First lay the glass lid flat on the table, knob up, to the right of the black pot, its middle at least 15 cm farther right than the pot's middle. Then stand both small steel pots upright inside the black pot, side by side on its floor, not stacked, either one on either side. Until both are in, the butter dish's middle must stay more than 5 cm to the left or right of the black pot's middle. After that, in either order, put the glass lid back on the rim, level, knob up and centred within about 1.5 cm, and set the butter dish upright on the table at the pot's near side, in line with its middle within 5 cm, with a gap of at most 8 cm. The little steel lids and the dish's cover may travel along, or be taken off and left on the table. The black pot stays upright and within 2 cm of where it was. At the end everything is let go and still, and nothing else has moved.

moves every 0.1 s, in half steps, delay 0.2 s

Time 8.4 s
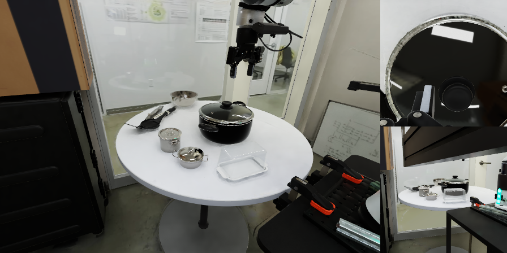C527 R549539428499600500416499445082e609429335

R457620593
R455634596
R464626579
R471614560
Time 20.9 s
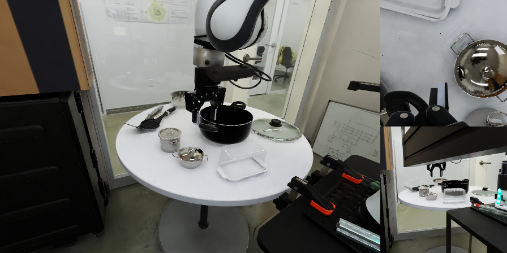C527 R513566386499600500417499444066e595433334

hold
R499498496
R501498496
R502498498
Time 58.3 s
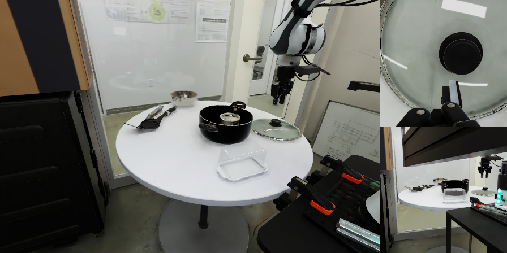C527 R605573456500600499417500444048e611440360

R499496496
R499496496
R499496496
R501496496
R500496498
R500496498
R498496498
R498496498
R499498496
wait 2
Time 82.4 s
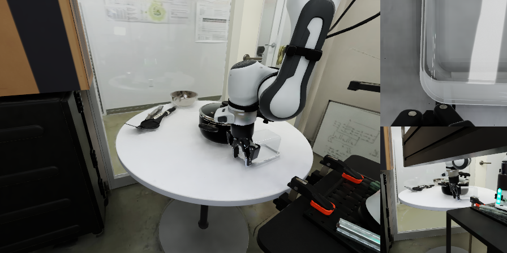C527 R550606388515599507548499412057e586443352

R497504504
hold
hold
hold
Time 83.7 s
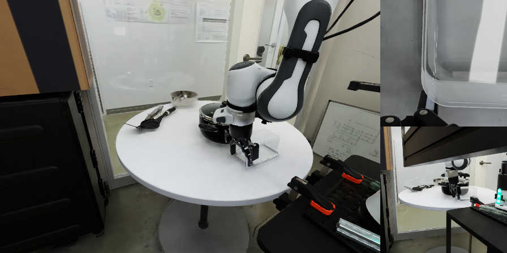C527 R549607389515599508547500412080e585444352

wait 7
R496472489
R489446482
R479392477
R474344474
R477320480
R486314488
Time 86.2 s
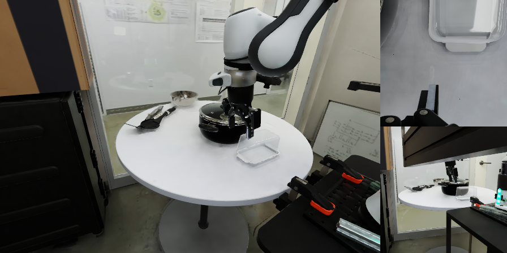C527 R543576385516598508548499412080e602430332

hold
hold
hold
hold
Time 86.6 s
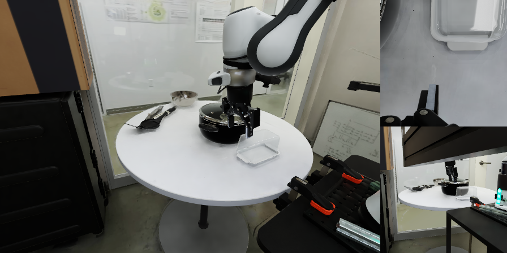C527 R543575386516598508548499412080e602430332

hold
hold
hold
hold
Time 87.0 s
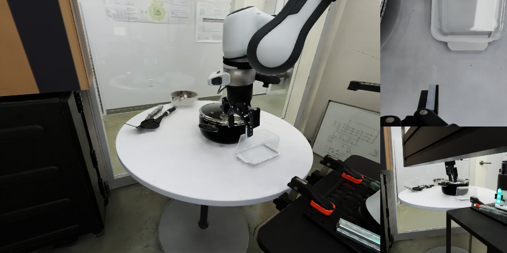C527 R543575386516598508548499412080e602430332

hold
hold
hold
hold
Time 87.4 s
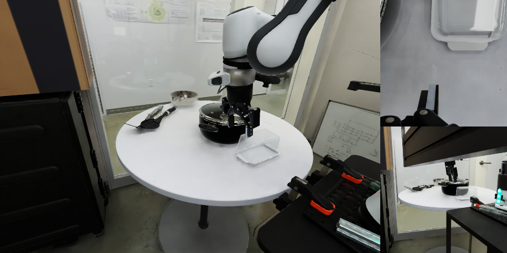C527 R543575386516598508548499412080e602430332

hold
hold
hold
hold
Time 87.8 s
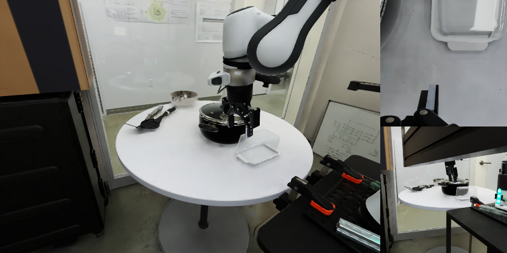C527 R543575386516598508548499412080e602430332

done
